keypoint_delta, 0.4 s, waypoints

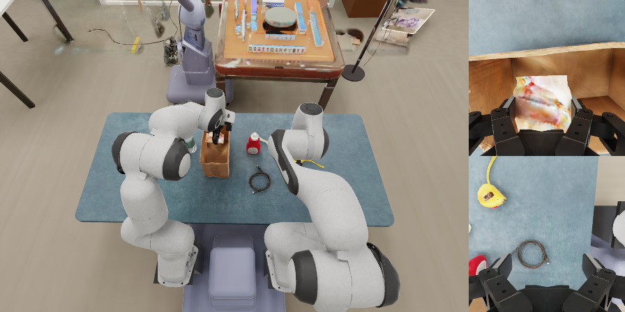R 232 924 498, 1 100 -5, -2 -5 -100, 85. L -105 1069 731, -4 100 1, -11 1 -99, 60. Camera 1224, -1 87 50, 100 1 0

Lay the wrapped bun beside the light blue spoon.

L469420468513499537496500458
